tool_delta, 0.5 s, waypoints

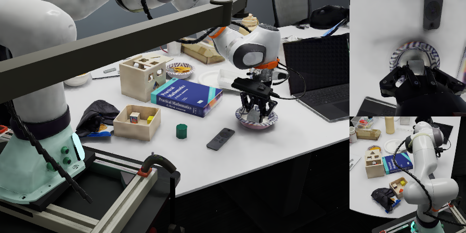R 300 647 1093, 0 100 2, -76 -2 65, 42. Camera 666, 0 50 86, 100 0 0

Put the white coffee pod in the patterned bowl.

R498501499502503502460
